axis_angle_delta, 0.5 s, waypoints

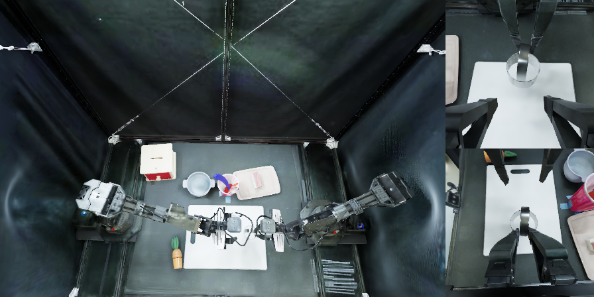R -69 -139 169, 1 70 -71, 100 0 0, 13. L -62 -47 189, 3 -67 -74, -100 -3 -2, 51. Camera -211 20 1212, 44 -1 -90, 1 -100 2

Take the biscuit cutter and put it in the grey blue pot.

right position: 0.0 0.1 -0.1; rotation: -0.07 0.25 0.96 0.8; gripper: 0.0
left position: -1.0 -2.0 1.0; rotation: -0.66 0.18 -0.73 2.6; gripper: 5.0
